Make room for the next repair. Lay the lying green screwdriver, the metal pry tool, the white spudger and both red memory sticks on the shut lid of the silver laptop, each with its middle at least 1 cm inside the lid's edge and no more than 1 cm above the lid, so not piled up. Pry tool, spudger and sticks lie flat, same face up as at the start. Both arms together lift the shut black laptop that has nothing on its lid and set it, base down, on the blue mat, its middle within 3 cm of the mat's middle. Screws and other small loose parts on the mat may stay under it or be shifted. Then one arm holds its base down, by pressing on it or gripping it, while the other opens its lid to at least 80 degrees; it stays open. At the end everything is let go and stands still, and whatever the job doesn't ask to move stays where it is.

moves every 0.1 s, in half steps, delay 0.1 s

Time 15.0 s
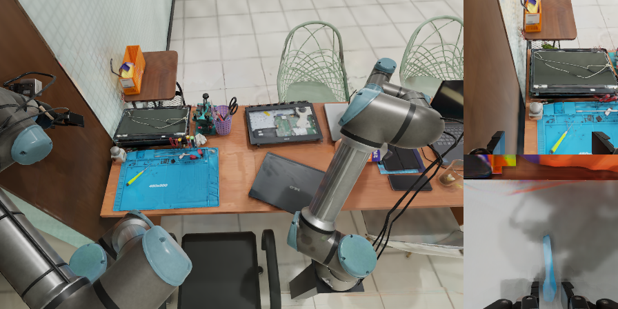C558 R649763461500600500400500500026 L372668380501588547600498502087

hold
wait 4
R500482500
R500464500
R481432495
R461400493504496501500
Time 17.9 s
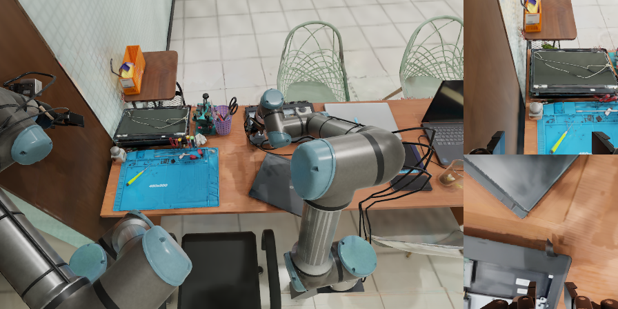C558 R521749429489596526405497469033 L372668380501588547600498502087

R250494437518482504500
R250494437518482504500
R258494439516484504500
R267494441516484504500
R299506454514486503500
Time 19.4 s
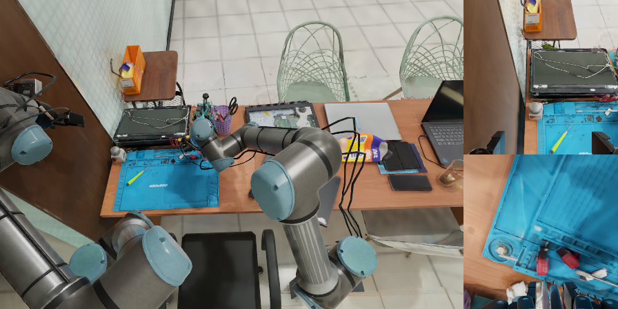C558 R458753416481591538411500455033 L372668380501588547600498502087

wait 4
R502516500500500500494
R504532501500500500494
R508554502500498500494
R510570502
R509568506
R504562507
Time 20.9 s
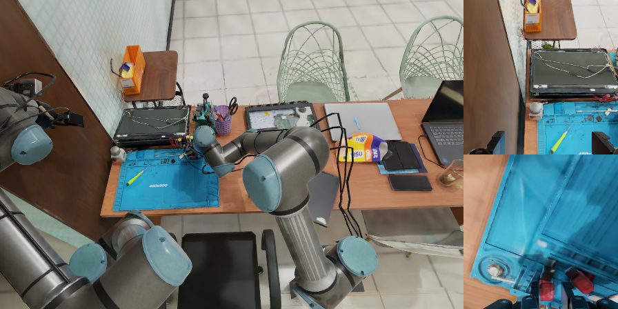C558 R459766417481591538411500454026 L372668380501588547600498502087

R500506502
hold
hold
hold
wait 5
R502502500498500500473
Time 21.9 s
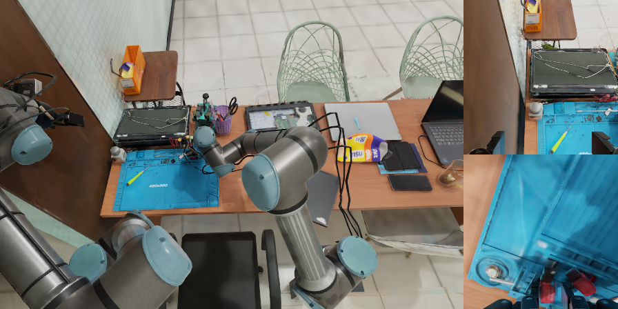C558 R459767418481591538411500454026 L372668380501588547600498502087

R502502500498500500473
R502502500498500500473
hold
R499500498500500500485
R499500498500500500485
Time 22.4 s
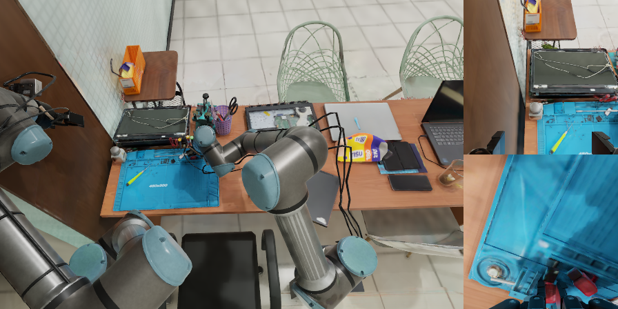C558 R459767418481591537411500454015 L372668380501588547600498502087

R499500498500500500485
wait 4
R501486496
R502470492
R504458491
R504448491
R502456492
R501468494
R499480496
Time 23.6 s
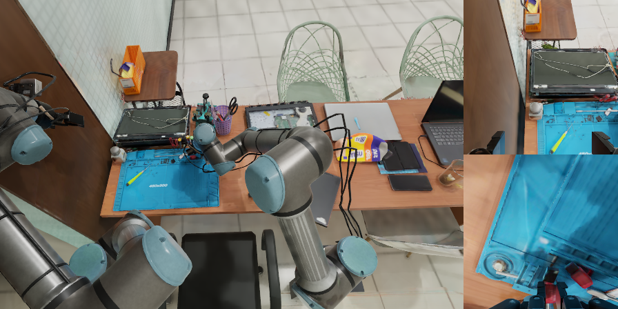C558 R460762417481591537411500454015 L372668380501588547600498502087

R499486498
R498492500
R498496500
hold
hold
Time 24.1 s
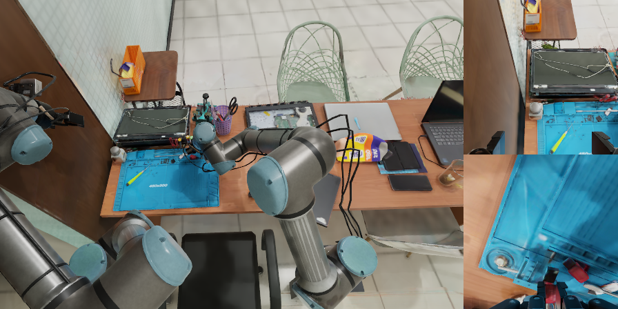C558 R460760416481591537411500454015 L372668380501588547600498502087

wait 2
R503484497
R506468491
R553456500500492500490
R599446509500482500490
R654456528500470500490
R695468544500462500490
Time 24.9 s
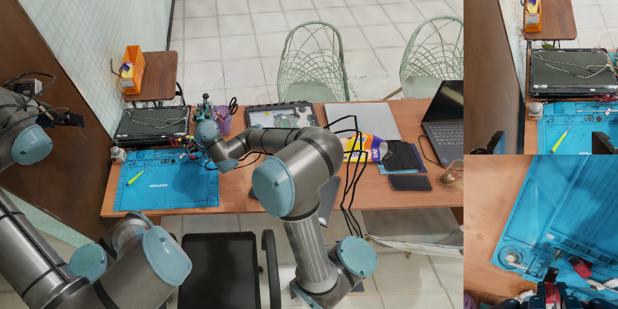C558 R464756416480591537412500452015 L372668380501588547600498502087

R723480557500456500490
R738488563500454500490
R745492566500452500490
R747494567502452500490
R750494565502452500490
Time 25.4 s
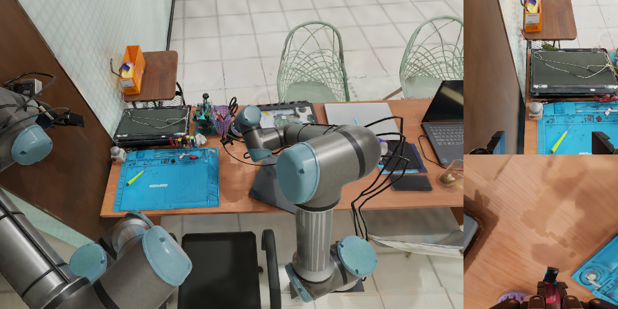C558 R497753425473591531425500434015 L372668380501588547600498502087

R750494565502452500490
R752494566500452502490
R752494566500452502490
R752494566500452502490
R753492568501452502490
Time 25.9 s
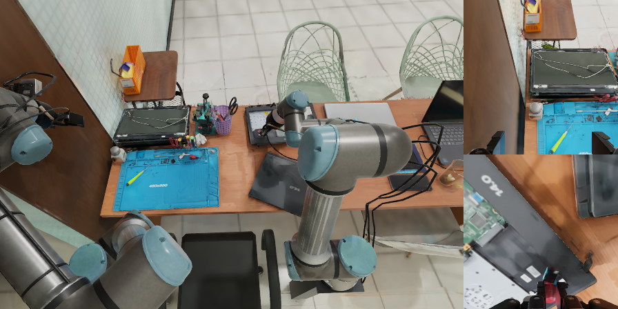C558 R534752435466591523444500417015 L372668380501588547600498502087

R753494568501452502490
R753496568500452502490
R754498566500452502490
R754498566500452500490
R754498566500452500490
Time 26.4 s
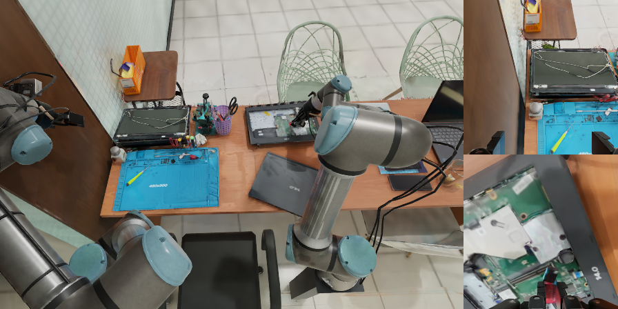C558 R568751445461591515464500407015 L372668380501588547600498502087

R752498566500452502490
R738498561500454502490
R723498557500458502490
R681518545500466502490
R644538536500472500490
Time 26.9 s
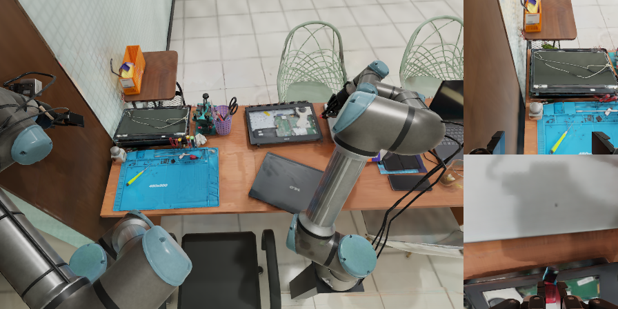C558 R608751456458591504490500400015 L372668380501588547600498502087

R595556523500482500490
R559568512500490500490
R532564505
R516556502
R510538502
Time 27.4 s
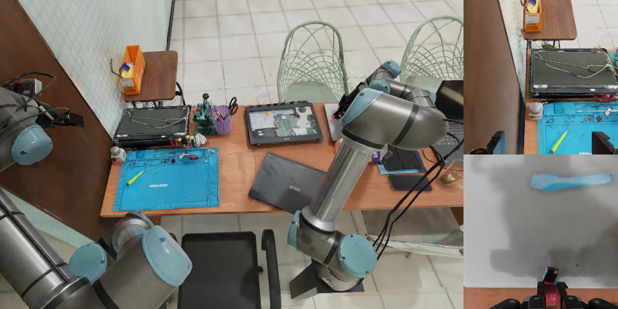C558 R622758459458591500500500400015 L372668380501588547600498502087

R504526499
R502516499500500502514
R502508499500500502512
R502506499500500502512
R500502498500500500512
